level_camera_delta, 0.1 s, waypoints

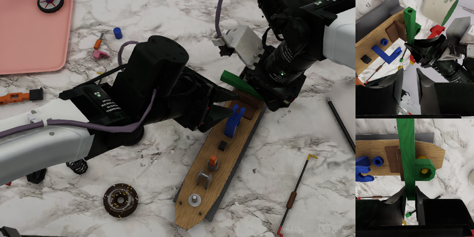R 153 613 313, -25 96 11, 48 3 87, 16. L 56 537 274, 63 62 47, 33 -76 57, 26. Camera 697, -5 91 41, 100 5 0

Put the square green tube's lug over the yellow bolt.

R499505501500500500484 L500500500500500500499
